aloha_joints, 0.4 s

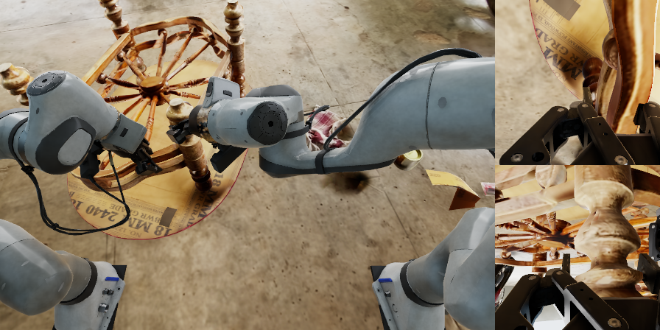R joints 58 6 0 -117 -60 170 66, 346 166 372, 53 60 -60, -75 66 0, 68. L joints -30 -45 -3 -164 -13 131 45, 285 261 260, 11 -23 -97, 93 37 2, 39. Camera -108 -8 906, 51 1 -86, 1 -100 -1
[-0.521, -0.784, -0.052, -2.867, -0.235, 2.287, 0.788, 0.44, 1.019, 0.096, 0.007, -2.046, -1.045, 2.975, 1.159, 0.78]

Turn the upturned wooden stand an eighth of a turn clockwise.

[-0.525, -0.779, -0.055, -2.861, -0.238, 2.285, 0.787, 0.45, 1.024, 0.098, 0.008, -2.047, -1.048, 2.978, 1.160, 0.88]
